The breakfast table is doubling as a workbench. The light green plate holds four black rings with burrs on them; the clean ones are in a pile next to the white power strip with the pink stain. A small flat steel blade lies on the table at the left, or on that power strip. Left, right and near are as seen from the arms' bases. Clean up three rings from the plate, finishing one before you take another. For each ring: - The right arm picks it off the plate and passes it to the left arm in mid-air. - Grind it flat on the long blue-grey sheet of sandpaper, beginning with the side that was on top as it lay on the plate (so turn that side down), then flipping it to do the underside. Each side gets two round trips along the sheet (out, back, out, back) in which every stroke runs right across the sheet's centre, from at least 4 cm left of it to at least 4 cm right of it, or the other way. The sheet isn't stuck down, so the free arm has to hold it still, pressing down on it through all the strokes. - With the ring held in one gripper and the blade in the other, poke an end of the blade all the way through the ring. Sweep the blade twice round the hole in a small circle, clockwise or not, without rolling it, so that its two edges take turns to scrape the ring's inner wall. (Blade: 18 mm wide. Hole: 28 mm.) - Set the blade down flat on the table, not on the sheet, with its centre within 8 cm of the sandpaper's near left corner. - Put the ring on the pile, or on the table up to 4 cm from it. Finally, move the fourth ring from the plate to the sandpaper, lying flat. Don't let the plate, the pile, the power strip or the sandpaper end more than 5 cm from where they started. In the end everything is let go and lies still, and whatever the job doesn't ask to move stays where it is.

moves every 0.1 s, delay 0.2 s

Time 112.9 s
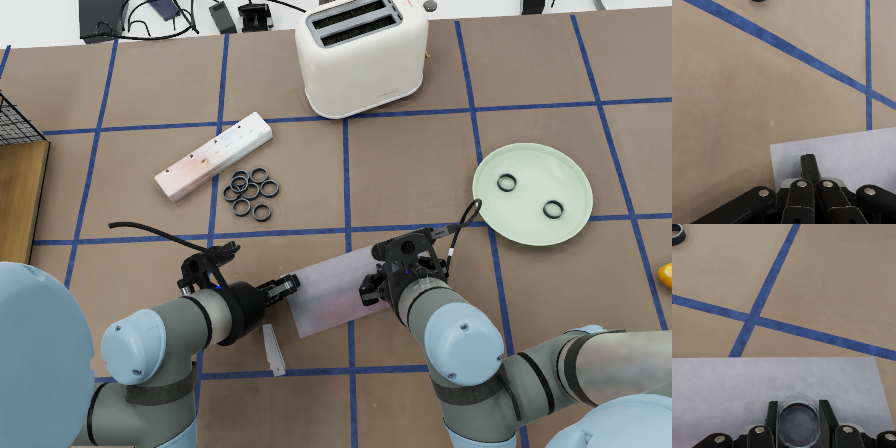C565 R506701324481579559595500531031 L468703319548571552578439511000

L500503499
L500503499
L500503499
L500503499
L500503499
L500503499
L500503499
R499501499 L500503499
R498501499 L500503499
R494501498 L500503499
R490501496 L500503499
R484501495 L500503499
R481501493 L500503499
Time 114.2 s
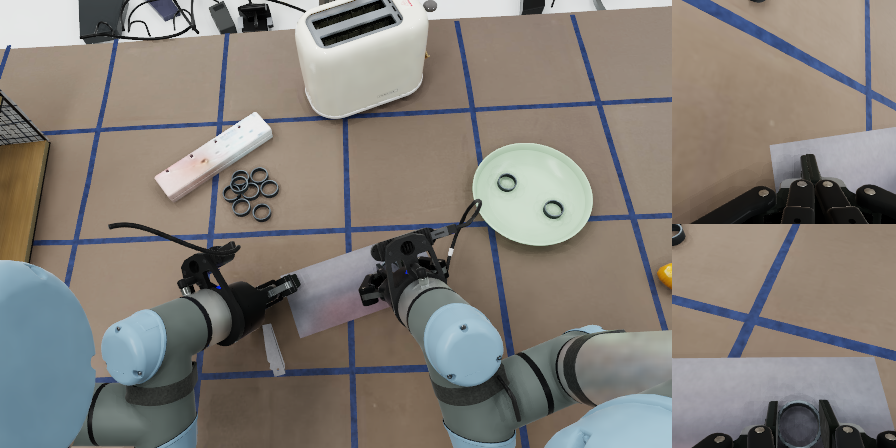C565 R506701324481579559595500531031 L468703319548570553578439511000

R478501492 L500503499
R477501491 L500503499
R476501491 L500503499
R475501491 L500503499
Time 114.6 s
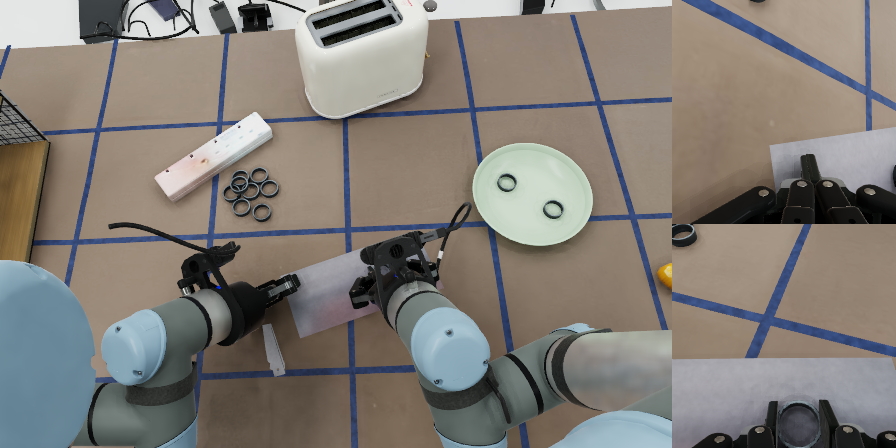C565 R502701323481579559595500531031 L468703319548570553578439511000

R476501491 L500503499
R476501491 L500503499
R476501491 L500503499
R475501491 L500503499
